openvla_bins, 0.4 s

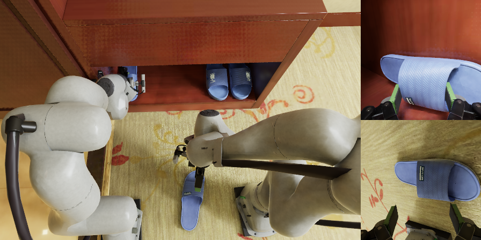R 74 265 940, -8 85 52, 14 -51 85, 87. L -266 -197 1120, 1 -24 97, 2 97 24, 72. Camera 1086, 0 -40 -92

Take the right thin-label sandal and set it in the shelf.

128 128 128 128 128 128 254 128 127 129 128 128 129 101
